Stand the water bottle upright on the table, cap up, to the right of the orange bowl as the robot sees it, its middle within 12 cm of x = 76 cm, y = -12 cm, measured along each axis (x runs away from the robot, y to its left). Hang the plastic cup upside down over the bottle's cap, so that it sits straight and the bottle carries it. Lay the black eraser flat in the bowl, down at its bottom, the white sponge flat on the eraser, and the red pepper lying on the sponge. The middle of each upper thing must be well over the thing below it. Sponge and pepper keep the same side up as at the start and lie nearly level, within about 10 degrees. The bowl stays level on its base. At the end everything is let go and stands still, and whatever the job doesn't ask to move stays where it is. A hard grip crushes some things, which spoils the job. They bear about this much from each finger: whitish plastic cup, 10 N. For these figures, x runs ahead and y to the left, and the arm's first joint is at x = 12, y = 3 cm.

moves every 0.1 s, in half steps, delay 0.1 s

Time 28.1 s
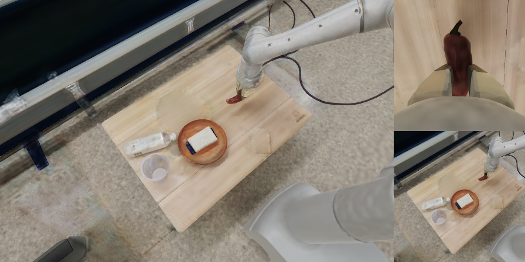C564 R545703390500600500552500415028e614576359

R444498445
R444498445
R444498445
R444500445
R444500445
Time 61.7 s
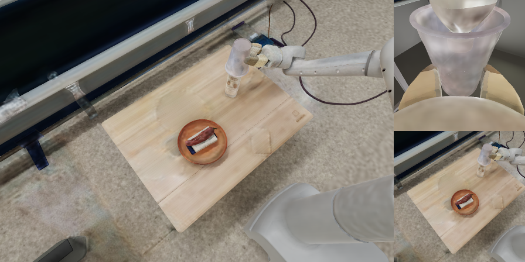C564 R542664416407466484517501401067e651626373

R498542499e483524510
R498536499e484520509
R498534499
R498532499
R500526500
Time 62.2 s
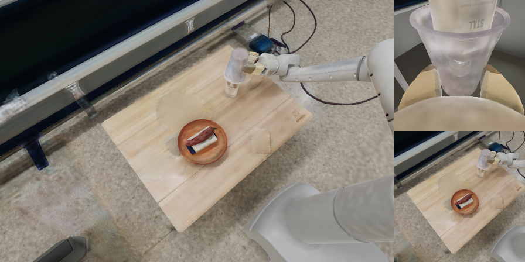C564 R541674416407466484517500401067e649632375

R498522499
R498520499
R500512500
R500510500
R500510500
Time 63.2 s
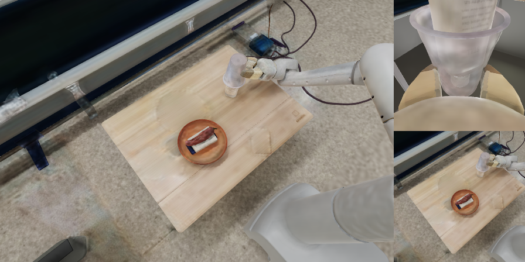C564 R541680416407466484517500401067e647637376

R500502500500500500525
R500502500500500500516
hold
hold
hold
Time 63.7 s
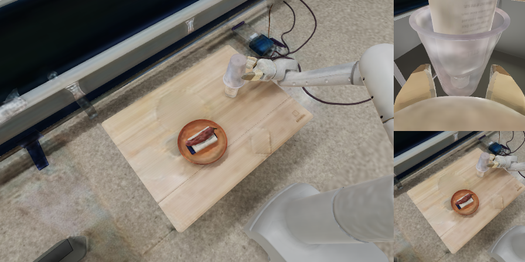C564 R541680416407466484517500401091e648637376

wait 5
R523500503
R545500507
R564498513
R566496514
R545496512
R535492510
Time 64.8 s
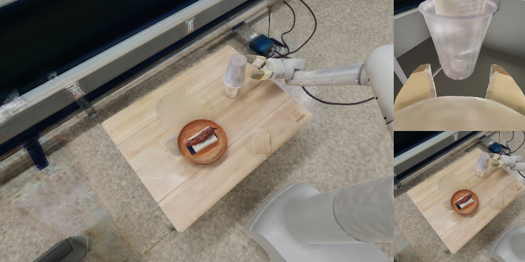C564 R553680418407466484517500401091e653637374

R534488507
R537486509
R531488508
R519492506
R517480505
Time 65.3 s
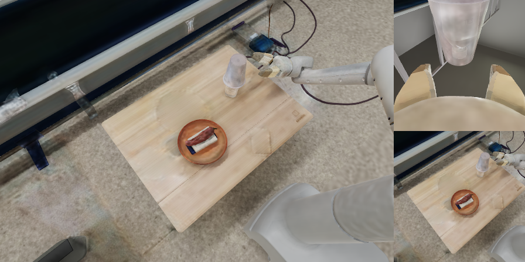C564 R560678419407466484517500401091e656635373

R520466504
R516474502
R508488501
hold
hold
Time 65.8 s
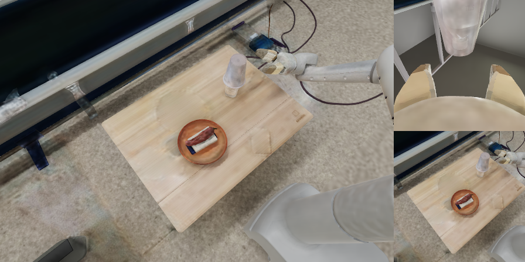C564 R562674419407466484517500401091e658633372

hold
hold
hold
hold
hold
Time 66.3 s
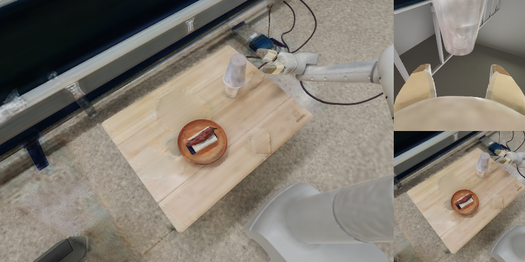C564 R562674419407466484517500401091e658632372

hold
hold
hold
hold
hold
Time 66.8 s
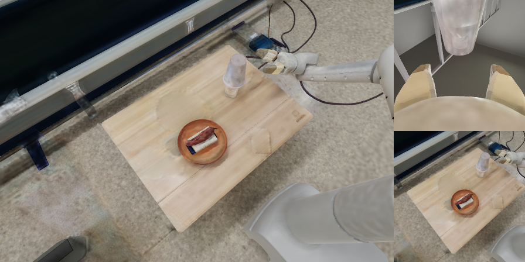C564 R562674419407466484517500401091e658632372

done
